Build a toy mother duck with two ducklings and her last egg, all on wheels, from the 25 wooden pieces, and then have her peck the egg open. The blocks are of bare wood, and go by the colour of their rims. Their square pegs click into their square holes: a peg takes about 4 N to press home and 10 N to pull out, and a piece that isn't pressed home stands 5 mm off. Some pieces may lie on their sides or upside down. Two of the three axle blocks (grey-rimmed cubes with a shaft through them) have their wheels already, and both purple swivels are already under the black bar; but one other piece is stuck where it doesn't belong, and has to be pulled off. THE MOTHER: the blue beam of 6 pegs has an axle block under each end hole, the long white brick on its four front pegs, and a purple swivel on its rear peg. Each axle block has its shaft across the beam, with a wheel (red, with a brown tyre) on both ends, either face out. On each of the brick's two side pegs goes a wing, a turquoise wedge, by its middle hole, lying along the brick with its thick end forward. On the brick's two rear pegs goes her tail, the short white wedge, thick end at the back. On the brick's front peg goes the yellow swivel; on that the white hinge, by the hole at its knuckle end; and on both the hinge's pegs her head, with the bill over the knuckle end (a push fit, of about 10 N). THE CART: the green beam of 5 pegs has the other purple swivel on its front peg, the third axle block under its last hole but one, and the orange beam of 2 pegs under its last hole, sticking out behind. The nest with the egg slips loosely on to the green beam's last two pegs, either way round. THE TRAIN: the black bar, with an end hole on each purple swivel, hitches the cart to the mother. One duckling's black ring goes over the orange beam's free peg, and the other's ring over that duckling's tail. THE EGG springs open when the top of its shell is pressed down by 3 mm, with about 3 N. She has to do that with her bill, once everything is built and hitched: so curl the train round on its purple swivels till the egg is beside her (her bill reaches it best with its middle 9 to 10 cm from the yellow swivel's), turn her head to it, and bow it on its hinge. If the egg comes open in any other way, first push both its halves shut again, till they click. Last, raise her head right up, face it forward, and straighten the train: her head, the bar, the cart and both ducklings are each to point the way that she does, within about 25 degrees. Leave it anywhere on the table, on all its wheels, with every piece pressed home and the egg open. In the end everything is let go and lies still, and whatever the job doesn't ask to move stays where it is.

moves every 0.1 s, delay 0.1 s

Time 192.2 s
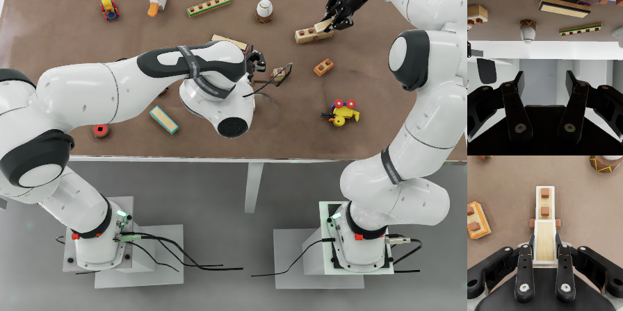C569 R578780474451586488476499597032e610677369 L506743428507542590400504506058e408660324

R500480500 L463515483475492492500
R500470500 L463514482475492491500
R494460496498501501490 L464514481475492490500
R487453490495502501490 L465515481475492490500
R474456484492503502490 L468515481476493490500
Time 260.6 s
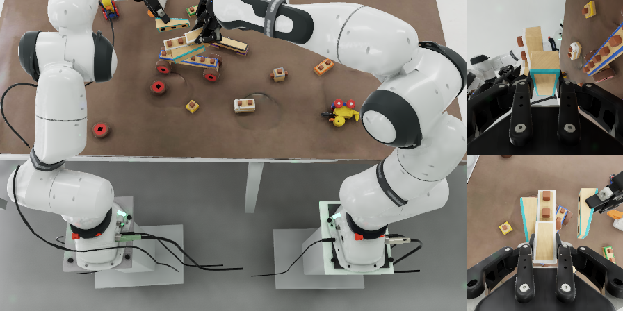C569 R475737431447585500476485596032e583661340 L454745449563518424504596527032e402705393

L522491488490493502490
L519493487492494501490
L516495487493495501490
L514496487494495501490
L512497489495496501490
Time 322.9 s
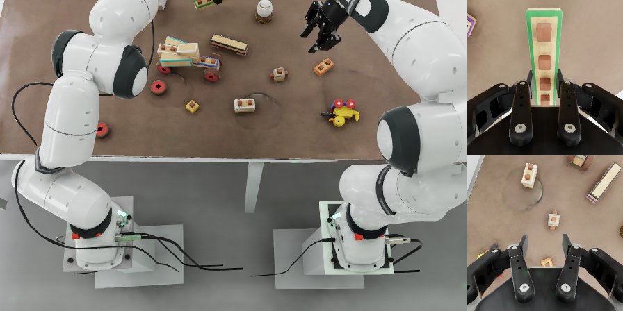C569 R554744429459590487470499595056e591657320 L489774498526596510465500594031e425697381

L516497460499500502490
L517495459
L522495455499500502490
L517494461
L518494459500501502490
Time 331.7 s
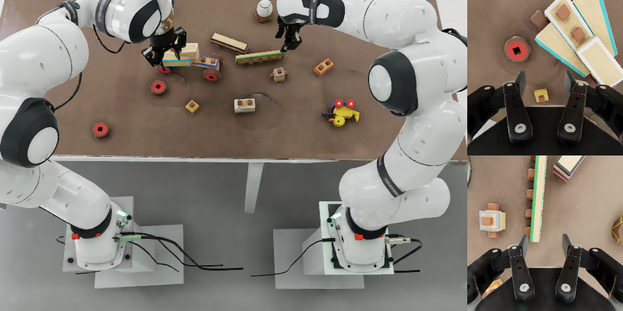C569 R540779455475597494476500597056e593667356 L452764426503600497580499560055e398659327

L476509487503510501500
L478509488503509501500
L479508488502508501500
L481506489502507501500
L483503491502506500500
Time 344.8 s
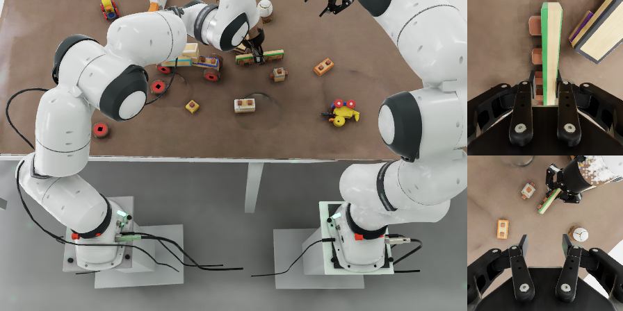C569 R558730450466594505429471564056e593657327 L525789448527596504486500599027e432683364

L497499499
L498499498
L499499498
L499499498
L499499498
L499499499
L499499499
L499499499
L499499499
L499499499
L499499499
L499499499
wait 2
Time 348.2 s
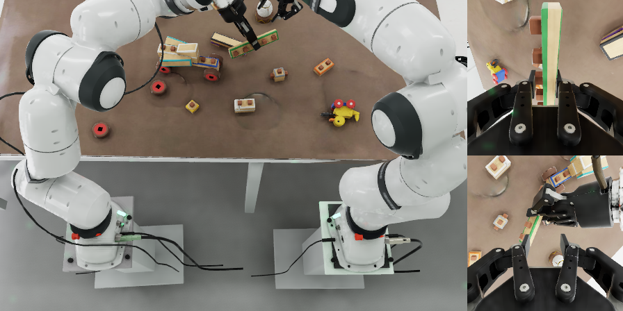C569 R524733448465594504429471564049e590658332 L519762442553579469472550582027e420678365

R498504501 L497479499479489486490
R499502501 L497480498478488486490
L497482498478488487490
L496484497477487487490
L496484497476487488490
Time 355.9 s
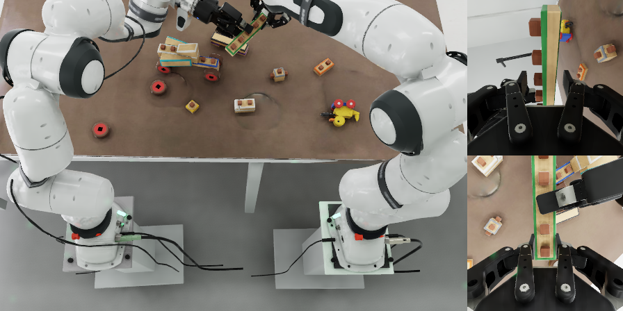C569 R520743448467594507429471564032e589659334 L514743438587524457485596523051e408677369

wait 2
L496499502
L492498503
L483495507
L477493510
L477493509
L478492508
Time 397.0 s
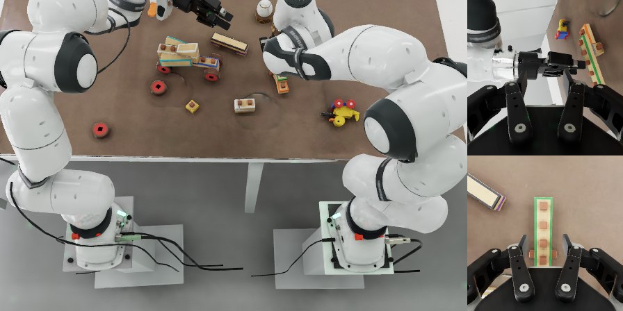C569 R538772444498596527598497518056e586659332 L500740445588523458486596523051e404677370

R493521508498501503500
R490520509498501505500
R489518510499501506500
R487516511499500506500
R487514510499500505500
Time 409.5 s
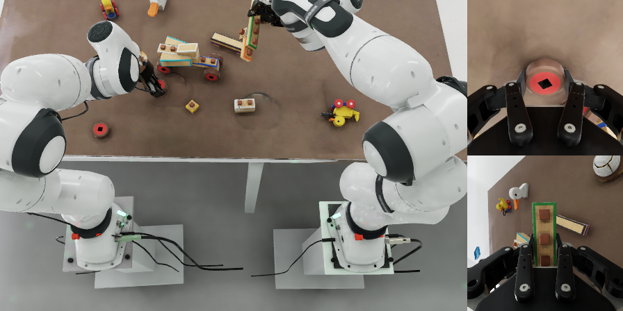C569 R515739451437565541571571496032e584658320 L442789422525596512457500590052e401659321

R505500497504507514490 L496447495
R504499497504506512490 L498442494499499501490
R503497498504504510490 L499440494499497501490
R500497498503502506490 L506446497498495499490
R498496499502501504490 L513452500498493497490
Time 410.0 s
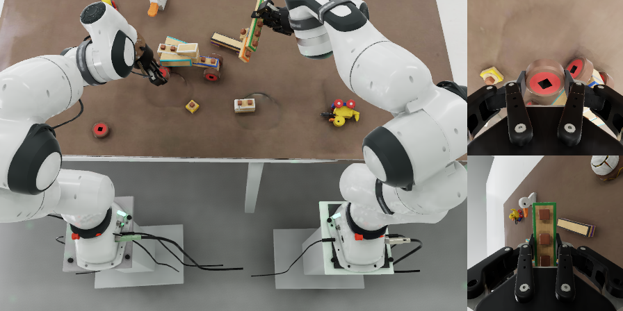C569 R518741451432555549560580493032e584658318 L446773424530595511458503591052e400659314

R497495499502500503490 L513463501498493497490
R496495499502500503490 L520468502497492494490
R497496499502500503490 L527469503496492492490
R498497499 L533469503495491490490
L537469505495491489490
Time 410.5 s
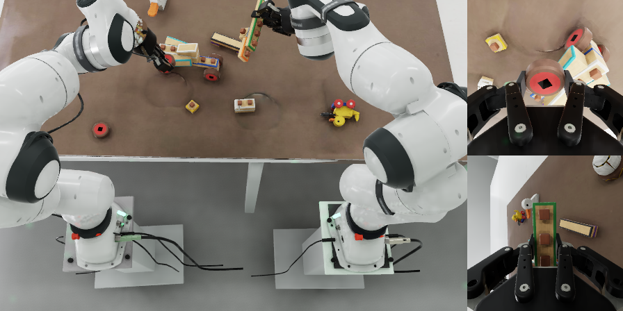C569 R517740451431553550558581494032e584658317 L453760427536592512453507588052e400659311

L539469506495491489490
L539472507494491489490
L541473509494491489490
L542473510494492489490
L542474510494492489490
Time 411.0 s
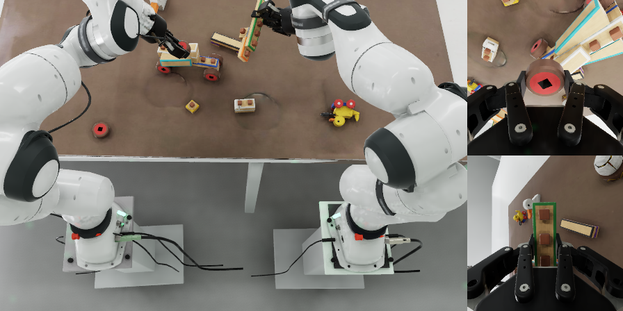C569 R517739450431552550557582494032e584658317 L466749430548587514447516583052e400659312

L542473510494492489490
L543473511494492488490
L542473511494492488490
L542473511494491488490
L543472512494491488490
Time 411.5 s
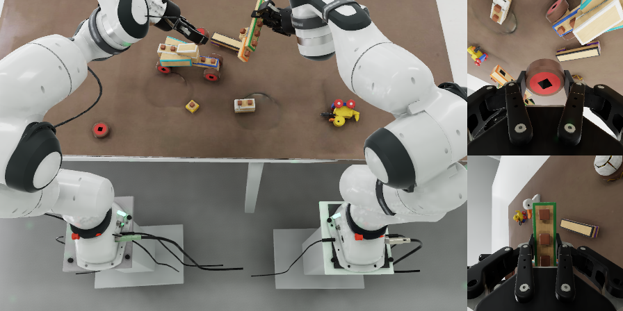C569 R517739450431552550557582494032e584658317 L480739435560579514444528578052e401659317

L541473513495491489490
L543476513495491489490
L543480512496492490490
L535486509496493492490
L531496506497495494490
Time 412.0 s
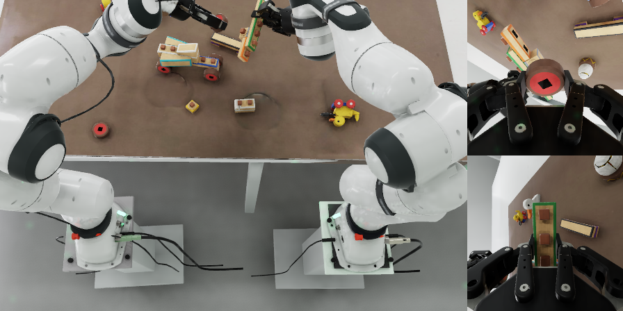C569 R517739450431552550557582494032e584658317 L494731439569571516443539572052e402659322

L527502504497496496490
L524505503497496497490
L521506501498497498490
L517506501498497498490
L514505500498497499490
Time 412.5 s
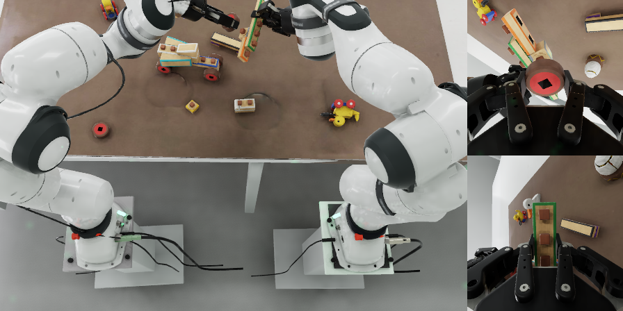C569 R517739450431552550557582494032e584658317 L502733440571568517443543570052e404659327

L512504499
L512502499
L512502498
L512502499
L510501499
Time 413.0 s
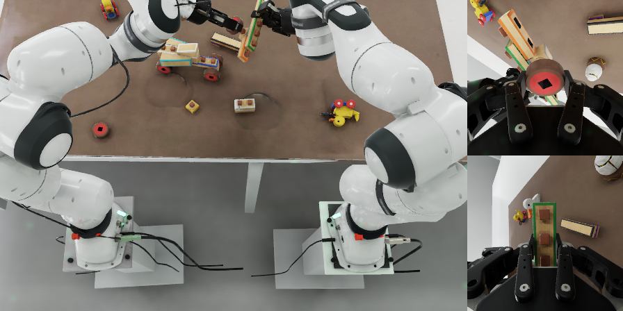C569 R517739450431552550557582494032e584658317 L504736440571568517442543569052e405660329

L508499499
L507497499
L507495499
L506495499
L505495499
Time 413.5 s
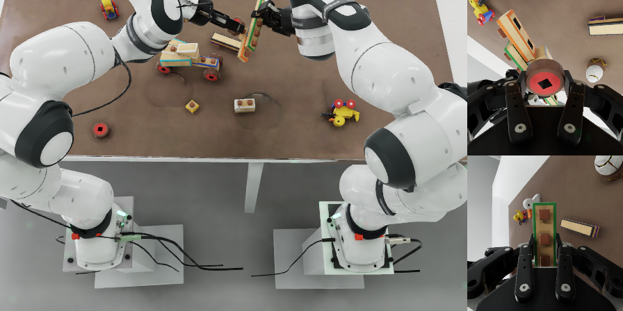C569 R517739450431552550557582494032e584658317 L505737440571568517442543569052e405660330

L503497499
hold
hold
hold
hold
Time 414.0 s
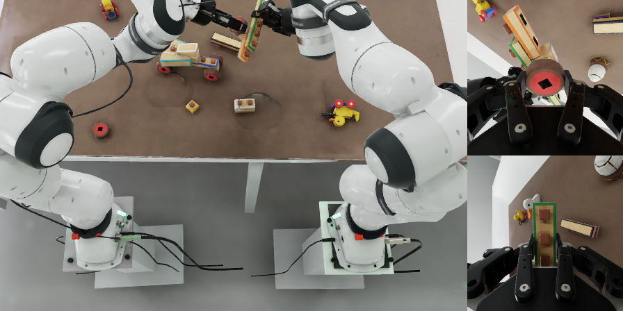C569 R517739450431552550557582494032e584658317 L507736440571568517441544568052e405660330

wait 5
L500501499501502500490
L500502499502503500490
L500503500502504500490
L500504500503506500490
L500504500503506499490
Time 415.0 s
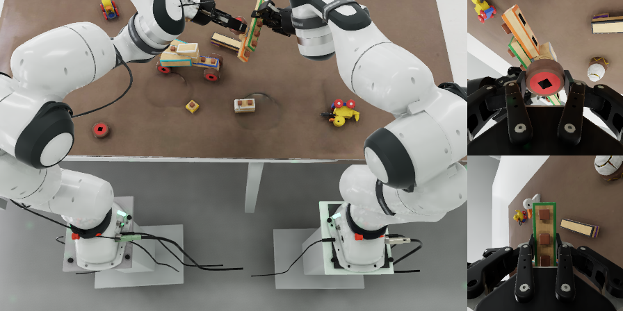C569 R517739450431552550557582494032e584658317 L506736440571568518442544569052e405660330

L501505500503507499490
L501504499502506499490
L501503499501505500490
L501502499501504499490
L501501499501504499490
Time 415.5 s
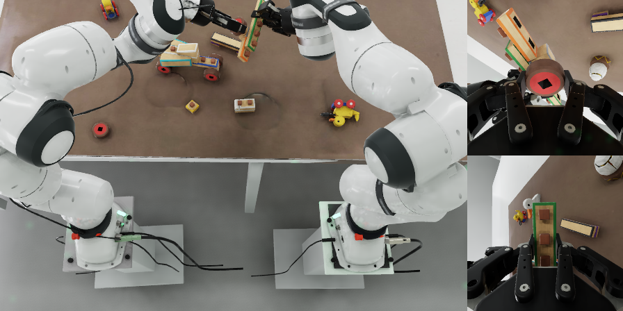C569 R517739450431552550557582494032e584658317 L506737440572567517444542572052e406660331

hold
L501501500
hold
hold
hold
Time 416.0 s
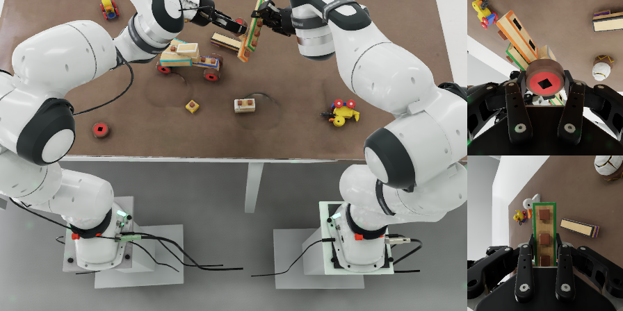C569 R517739450431552550557582494032e584658317 L507737440573567515447542574052e406660331

hold
hold
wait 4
L500499498
hold
L500500499
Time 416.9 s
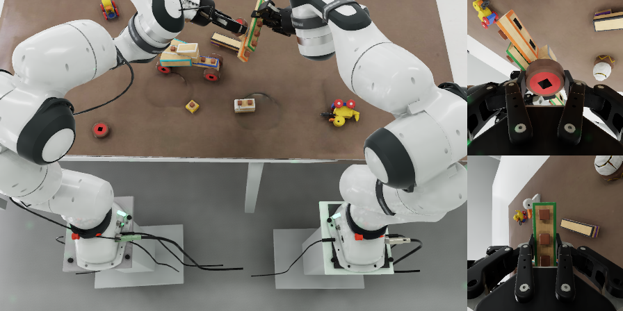C569 R517739450431552550557582494032e584658317 L507737440573566515447542574052e406660331

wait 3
L500501500
hold
hold
L500502500
L500502500
L501502500
L501502500
L501503500
L501504500
L502505500
L502506501
R498498500 L503508500
R496496501 L504509499500500501490
R495494501500500501490 L504511498
R493492500 L505513497
R492490501500500502490 L506515497499501502490
R490487501 L507516496
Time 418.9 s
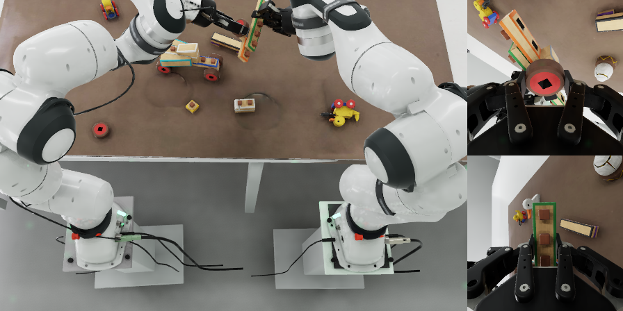C569 R518740450431552550557582494032e584658317 L508738440574566515447542573052e406660332

R488485501500500503490 L507518495
R487483501501500504490 L508519494
R485481501501500504490 L509521493499502502490
R484479501501500505490 L510522492498502502490
R483478501501500505490 L510522492498502502490
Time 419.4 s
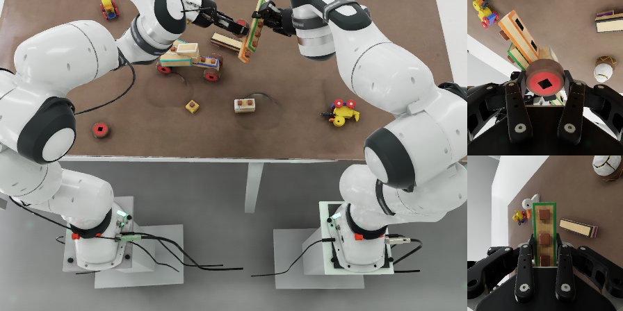C569 R518740450431552550557582494032e584658317 L508738440573566515447542573052e406660332

R483478501501500505490 L510521492498502502490
R483477501501500505490 L510521493498502502490
R483477501501500505490 L510520493498502502490
R483477501501500505490 L509520493498502502490
R483477501501500505490 L509520493498502502490
R483477501501500505490 L510520493498502502490
R483477501501500505490 L509520493498502502490
R486481501500500504490 L506514494
R488484501500500503490 L504510495499501501490
R490487501 L502506496
R491489501 L500503497
R492491501500500502490 L499500498
R493492501 L497498498500500501490
R494494501500500501490 L496496498
R496496501 L495493499
R497498501 L494491499
R497499501 L494491499
R497499501 L494492499
R497499501 L494492498
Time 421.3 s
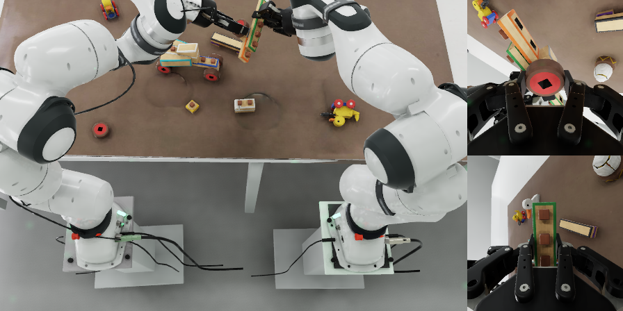C569 R518740450431552550558582495032e584658317 L508738440573566515447542573052e406660332

R497499501 L494494497
R497499501 L495494497
R497499501 L495494497
R497499501 L495495497
R497499501 L494496497
R498499501 L495499497
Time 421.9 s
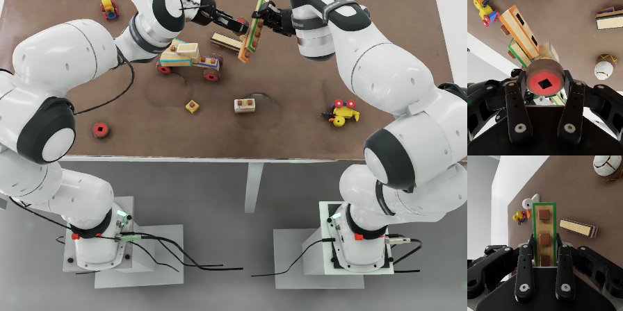C569 R518740450431552550558582495032e584658317 L508736440574566515447543574052e406660332

R498499502 L497501498
R499499502 L498503498
R500500502 L499504498
R500501502 L500504498
R500501502 L500503499
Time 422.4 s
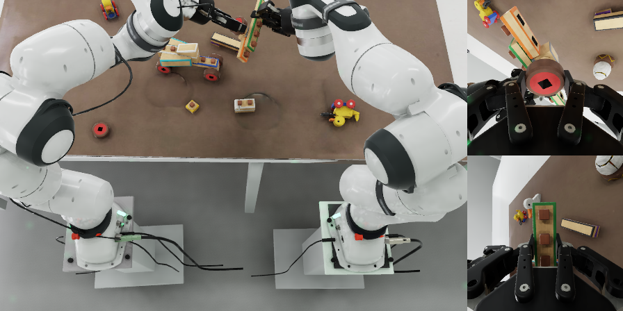C569 R517739450431551550557582495032e584658317 L507736440573567514447542573052e405660331

hold
hold
R500502501
hold
hold
hold
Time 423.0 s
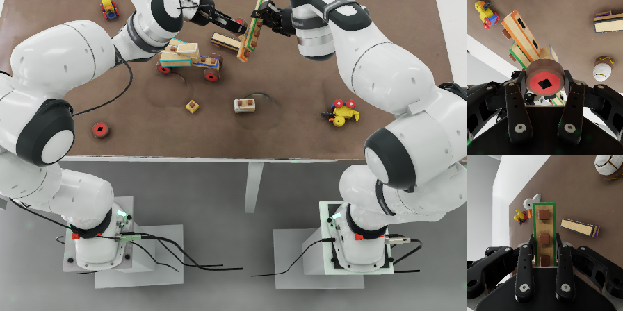C569 R517739450430551550557582494032e584658317 L507737439573567514447542573052e405660331

hold
hold
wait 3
L500500502501500499490
L499501502502500499490
L499501502
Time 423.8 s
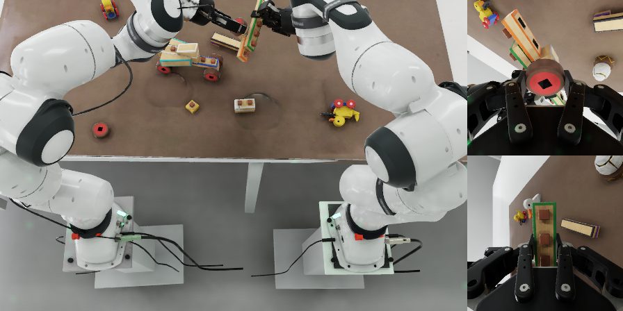C569 R517740451430551550556582494032e584658318 L506736440573567515446542573052e405660331

L500502501
L501502501
L501502500
L502502500
L502502500
L502501500
L502501500
L502501501
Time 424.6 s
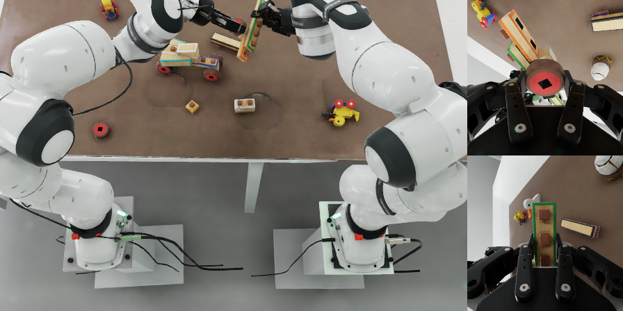C569 R517740451430551550556582494032e584658318 L506737440572567516446541573052e405660331

L502500501
L502500501
L502500501
hold
hold
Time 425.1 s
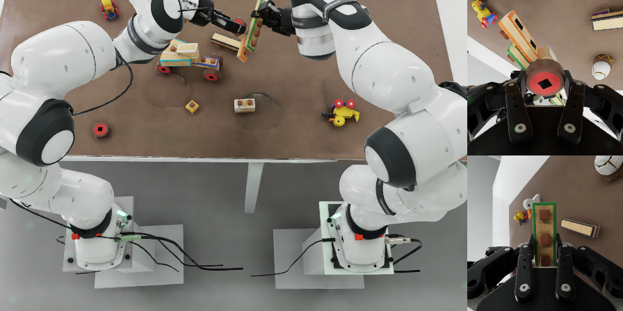C569 R517740451430551550557582494032e584658318 L506737440573566516447541574052e405660331

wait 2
L501501501500501500490
L502502502500502500490
L502502502
L502503502
L502503502
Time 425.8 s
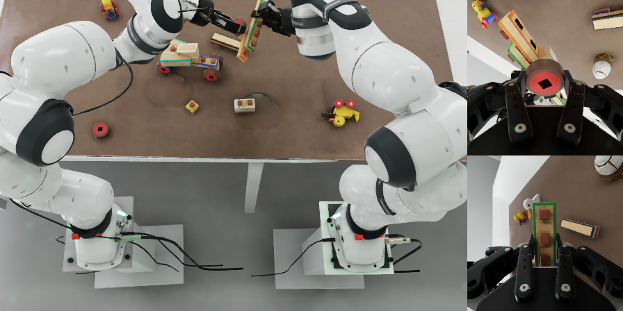C569 R517740451430551550557582494032e584658318 L506737440573566516447541575052e405660331

L502503502
L502503502
L503502502
L503502502
L503501502
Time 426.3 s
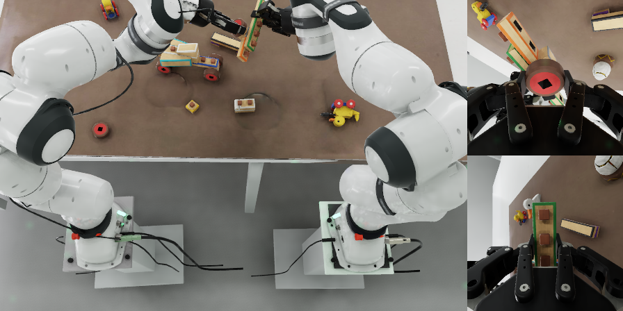C569 R517740451430551550557582494032e584658318 L506738440573566515448541575052e405660331

L503500502
L503499501
L503499500
L502500499
L502501499
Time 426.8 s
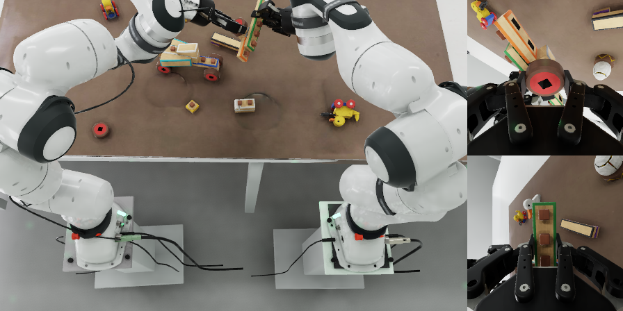C569 R517740451431551550557582494032e584658318 L507738441574566515448541575052e406660332

L502502498
L503503498
L504504498
L504504498
L503504498
L503503498
R499499499 L503503498
R498499499 L503503498
R498498500 L503503499
R498498500 L502502499
R498497500 L502501499
R498497500 L502501499
R498497500 L502501499
R498497500 L500499500
R498497500 L498496500
R498497500 L496494501
R498497500 L494492501
R498497500 L494492501
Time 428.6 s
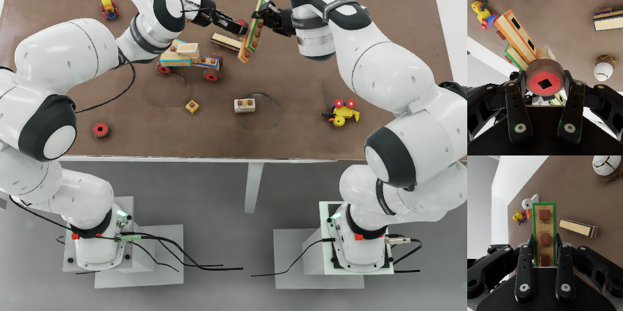C569 R518740450431552550557582494032e584658318 L508739441574566514448541575052e406661333

R498498500 L494493500
R498499499 L494494500
L494495499
L494496499
L494496498
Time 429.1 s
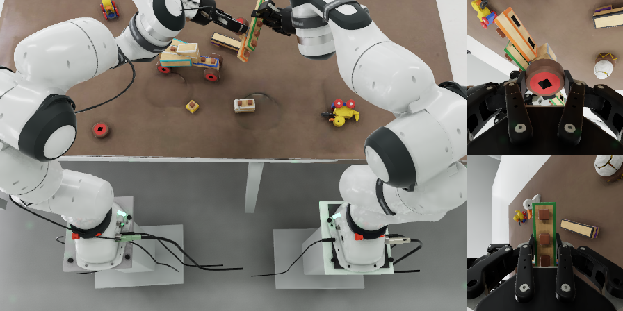C569 R517739451431552550557582495032e584658318 L508738441574566514449541575052e406661333

L494497498
L495497498
R502501500 L495498498
R503501501 L496499498
R504502501 L496500498
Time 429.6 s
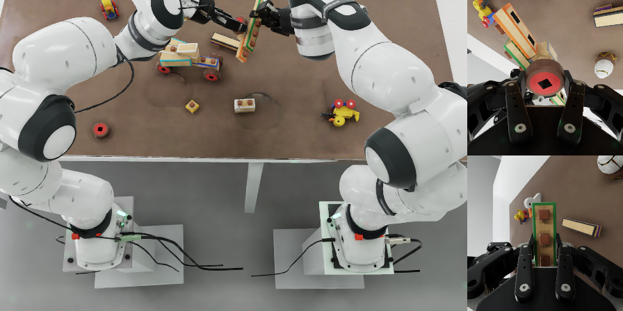C569 R516739450430551550557582495032e584658317 L507737441574565514449542575052e406660333

R504502501 L496501498
R504503501 L496502499
R504503501 L497502499
R504503501 L498501499
R504503501
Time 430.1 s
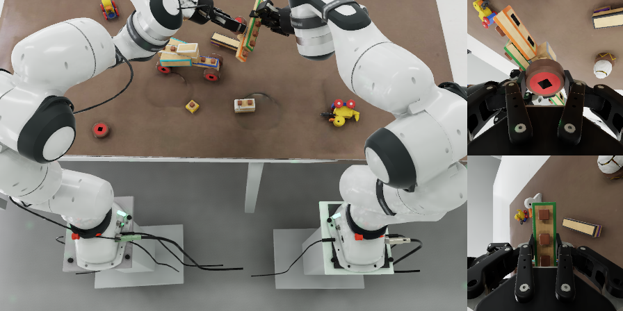C569 R516739450430551550556582495032e584658317 L506737441574566514449542575052e405660332

R504503501
R503503500
R502502500
R500502500
hold
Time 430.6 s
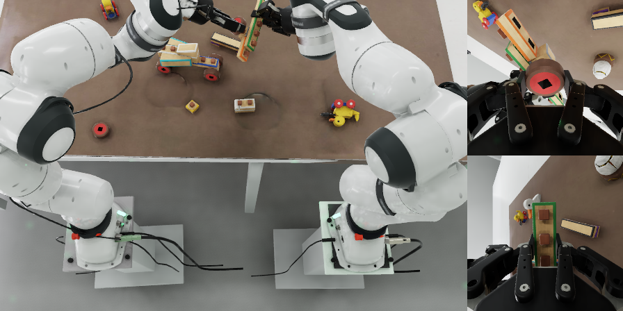C569 R517739451430551550557582494032e584658317 L506737441574566514448541575052e405660331

hold
hold
L501501500
L501501499
L501502499501500499490
L501502499
L501502499
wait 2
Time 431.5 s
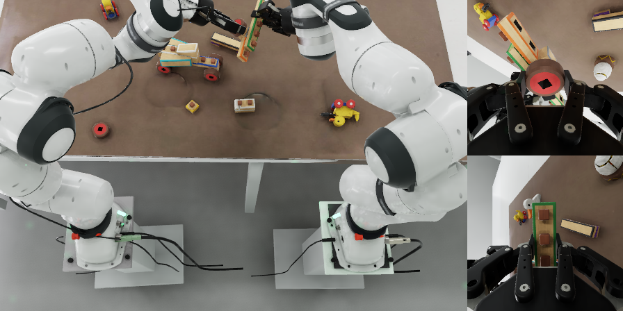C569 R517739450430551550557582494032e584658317 L506738440573567514448541575052e405660331

L502499501
L502499501
L502499502
L501499502
L501499502
L501500501
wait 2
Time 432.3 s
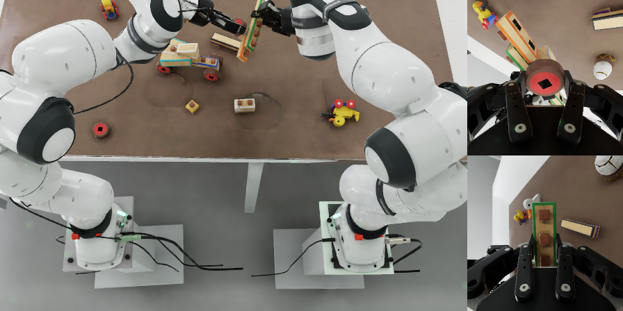C569 R517739450430551550557582494032e584658317 L506738440574566515449541575052e405660331

hold
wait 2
L501499499501500500490
L501499499
L501499498
L501499498
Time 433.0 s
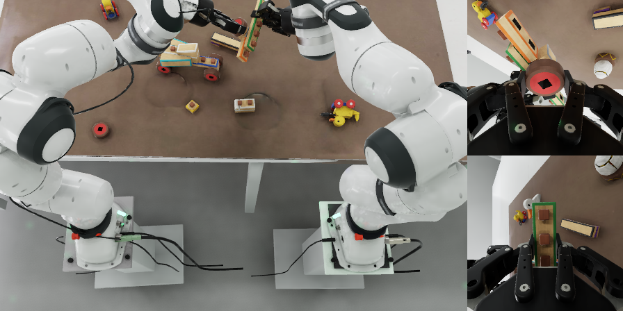C569 R517739450431552550557582494032e584658317 L507738440574565515449541576052e406660331

hold
L500500499
hold
L500501500
L501501500
hold
L501501500
hold
L501502501
L501502501
L502502501
L502503501
L503504501
L504505501
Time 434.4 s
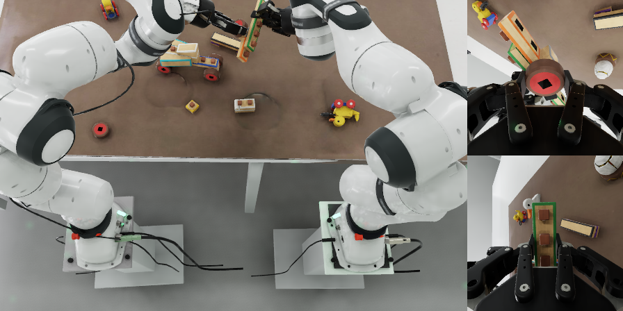C569 R517740450431552550557582494032e584658318 L507738440574565516449540576052e406660331

L503504501
L503504501
L503503501
L503503501
L503503501
L503503501
L503503501
L503503501
L503503502
L502503502
L502503502
L502503502
L502503502
R499498500 L502503502
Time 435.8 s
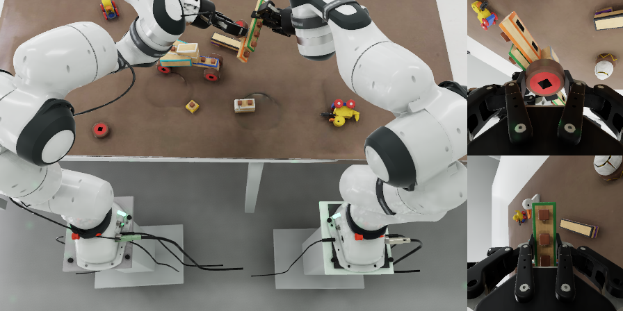C569 R517740451431552550557582494032e584658318 L507738439574565516448540576052e406660331

R499497500 L502502502
R499497500 L502501502
R499497499 L502501501
R498497499
R498497499
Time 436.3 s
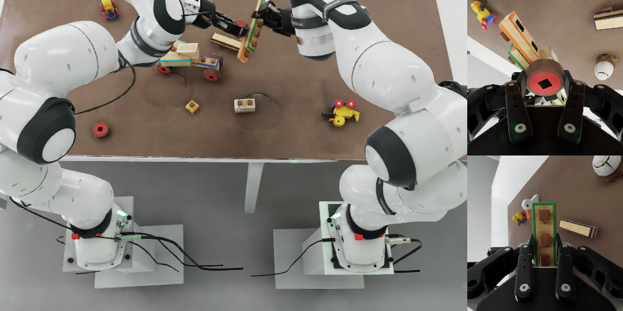C569 R518740451431552550557582494032e585658318 L508739440574565516448540576052e406660332

R498497499
R498497499 L499498500
R498497499 L498496500
R498497499 L496493499
R498497499 L494491499
R498498498 L494492498
R499499498 L494493497
R499500497 L494495496
R500501497 L494495496
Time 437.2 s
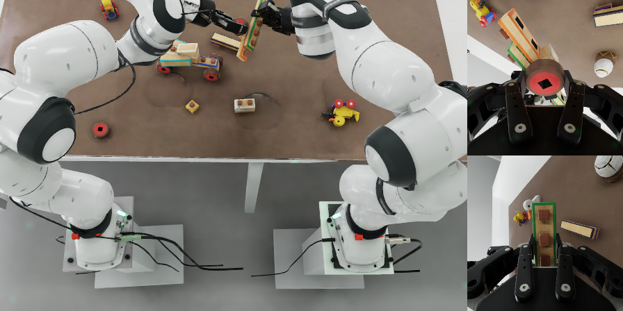C569 R517739451431551551557582495032e585658318 L508738441574565516448540576052e406660332

R500501497 L494496495
R500501498 L494496495
R501501498 L494496495
R501501498 L494496495
R501501498 L494496495
R501501498 L494497495
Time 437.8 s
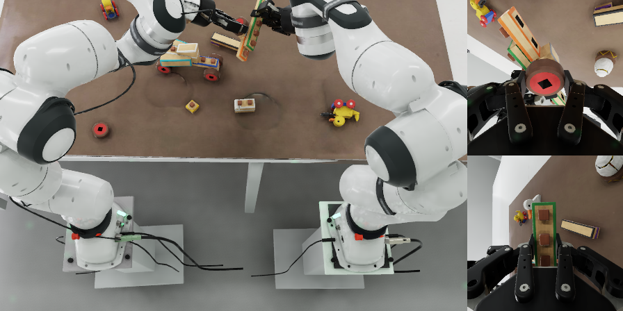C569 R517739451431551550557582495032e585658318 L508737441574565516448540576052e406660332

R501501498 L494497495
R501501498 L494497495
R501501498 L494497495
R500501498 L490488498500500501490
L487480501
L487480501
R503501500 L488482499
